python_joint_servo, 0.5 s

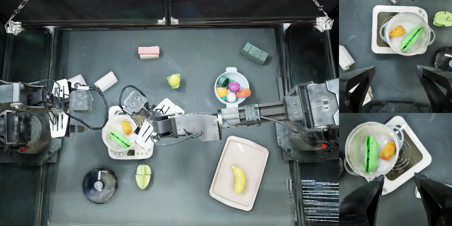R joints 3 18 -4 -19 48 50, 12 78 142, 20 47 -86, 82 -55 -11, 43. L joints 9 -43 45 -5 61 8, 27 242 196, -2 -44 -90, -100 -4 4, 61. Camera -155 -1 994, 23 0 -97, -1 -100 0
right.servo_j([0.049, 0.323, -0.067, -0.325, 0.833, 0.868])
right.gripper.move(0.043)
left.servo_j([0.156, -0.753, 0.781, -0.089, 1.073, 0.132])
left.gripper.move(0.061)

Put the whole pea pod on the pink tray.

right.servo_j([0.004, 0.525, -0.433, -0.068, 1.080, 0.661])
left.servo_j([0.182, -0.843, 0.745, -0.045, 1.296, 0.172])
